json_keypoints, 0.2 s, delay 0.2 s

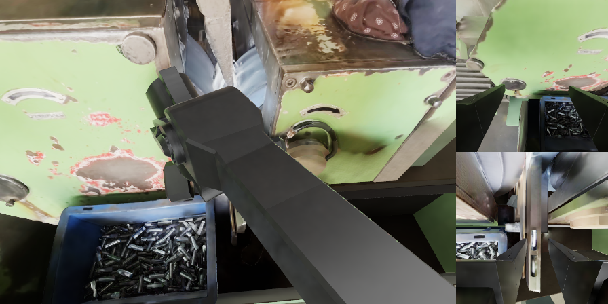R 408 -131 265, 39 -24 -89, 0 -97 26, 29. L 354 250 411, 78 -1 -63, -1 -100 1, 86. Camera 179 -101 640, 60 -5 -80, -8 -100 0
{"right": {"points": [360.4, -102.2, 371.6, 407.8, -107.3, 258.8, 407.8, -154.2, 271.4]}, "left": {"points": [260.1, 250.9, 486.1, 353.3, 196.7, 411.4, 354.1, 302.7, 410.8]}}

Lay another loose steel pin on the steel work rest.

{"right": {"points": [325.4, -126.3, 417.9, 374.5, -107.6, 307.3, 374.7, -156.2, 309.9]}, "left": {"points": [260.0, 250.9, 485.9, 353.3, 196.7, 411.4, 354.2, 302.7, 410.7]}}
